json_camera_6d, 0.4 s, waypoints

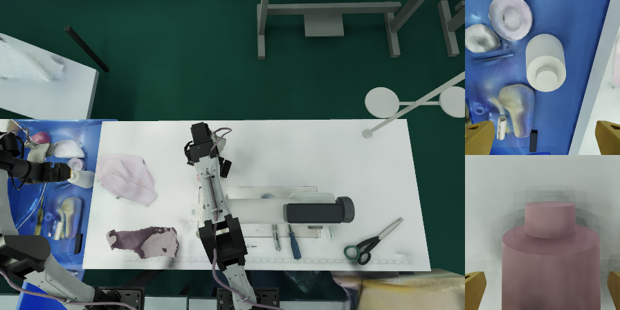R -83 37 920, -3 19 98, 94 33 -4, 92. L -609 70 853, 4 21 98, 100 -9 -2, 73. Camera 928, -3 -22 -98
{"right": {"position": [-0.083, 0.037, 0.920], "rotation": [0.333, -0.923, 0.192, 0.943, 0.332, -0.041], "gripper": 0.092}, "left": {"position": [-0.609, 0.070, 0.853], "rotation": [-0.086, -0.972, 0.217, 0.995, -0.093, -0.022], "gripper": 0.073}}

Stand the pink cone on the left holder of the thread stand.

{"right": {"position": [-0.082, 0.038, 0.920], "rotation": [0.333, -0.923, 0.194, 0.942, 0.332, -0.042], "gripper": 0.029}, "left": {"position": [-0.609, 0.071, 0.856], "rotation": [-0.085, -0.971, 0.224, 0.995, -0.093, -0.023], "gripper": 0.074}}
